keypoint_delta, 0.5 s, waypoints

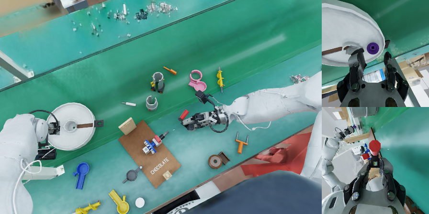R 110 829 208, -89 44 -10, 44 89 -7, 25. L -486 827 188, -26 94 23, -97 -24 -9, 52. Camera 910, 0 95 33, 100 0 0

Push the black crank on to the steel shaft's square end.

R462513480506513521481467514 L500500500504501501495498500
